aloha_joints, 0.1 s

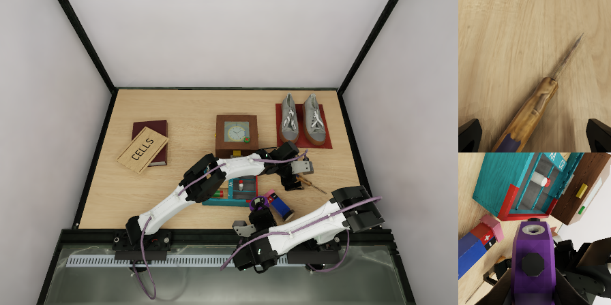R joints 107 84 49 -79 53 3, 80 -113 144, 84 1 -54, 49 43 76, 24. L joints -61 151 121 -17 25 17, 241 -299 26, -8 -73 -68, -100 3 8, 83. Camera -179 -1 961, 50 -1 -86, 0 -100 1
[-1.072, 2.631, 2.111, -0.305, 0.428, 0.295, 0.90, 1.876, 1.464, 0.860, -1.376, 0.920, 0.059, 0.26]

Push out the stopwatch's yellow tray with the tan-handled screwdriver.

[-1.085, 2.668, 2.173, -0.331, 0.420, 0.351, 0.91, 1.876, 1.464, 0.860, -1.376, 0.920, 0.059, 0.00]
